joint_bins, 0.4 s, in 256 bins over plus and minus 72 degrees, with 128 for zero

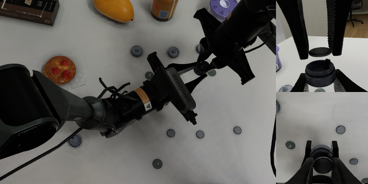R joints 10 99 -66 8 59 67, 312 -214 140, -1 14 -99, -86 -51 -6, 18. L joints -59 143 -73 2 -62 5, 310 -204 98, 52 -85 -6, -86 -51 -6, 26. Camera 3 -6 708, 39 -10 -92, -1 -99 10

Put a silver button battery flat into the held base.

129 129 129 128 126 129 11 128 128 128 127 128 128 14
